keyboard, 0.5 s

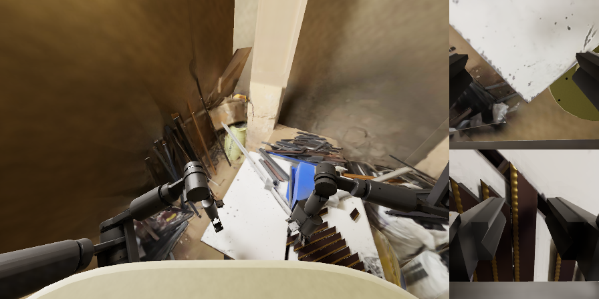R 315 702 295, 0 100 0, -32 0 95, 36. L -35 646 337, 16 98 7, 40 0 -92, 78. Base. Camera 840, 0 60 80, 100 -1 0

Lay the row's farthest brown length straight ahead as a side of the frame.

R> d1 f8 z2
